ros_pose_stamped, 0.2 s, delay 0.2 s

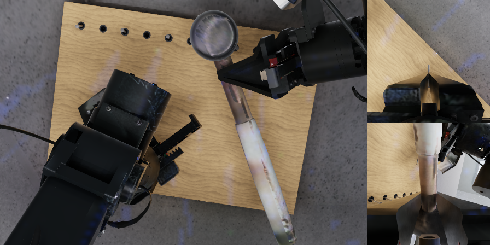R 400 -22 119, -18 87 -46, -14 44 89, 20. L 274 71 39, -26 -18 -95, -58 82 1, 1. Camera 428 4 708, -14 5 -99, -2 -100 -5
right_pose: {position: {x: 0.4001, y: -0.0216, z: 0.1189}, orientation: {x: 0.107, y: -0.848, z: -0.518, w: 0.040}}
right_gripper: {position: 0.0200}
left_pose: {position: {x: 0.2737, y: 0.0707, z: 0.0386}, orientation: {x: 0.301, y: -0.940, z: 0.046, w: 0.153}}
left_gripper: {position: 0.0008}

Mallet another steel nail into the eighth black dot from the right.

right_pose: {position: {x: 0.4002, y: -0.0216, z: 0.1188}, orientation: {x: 0.107, y: -0.848, z: -0.517, w: 0.040}}
right_gripper: {position: 0.0000}
left_pose: {position: {x: 0.3087, y: 0.0764, z: 0.0612}, orientation: {x: 0.122, y: -0.967, z: 0.222, w: 0.013}}
left_gripper: {position: 0.0000}
